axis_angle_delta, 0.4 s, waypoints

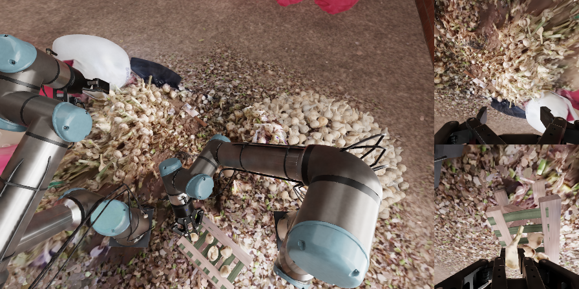R -34 76 241, -57 -21 -79, 55 -82 -18, 24. L 377 414 579, 50 1 -87, -2 100 0, 87. Camera -142 -22 1130, 50 1 -87, 2 -100 0

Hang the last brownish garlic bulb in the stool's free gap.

right position: 0.0 0.1 -2.0; rotation: -0.75 0.66 0.01 0.2; gripper: 0.0
left position: 0.0 0.0 0.0; gripper: 8.7
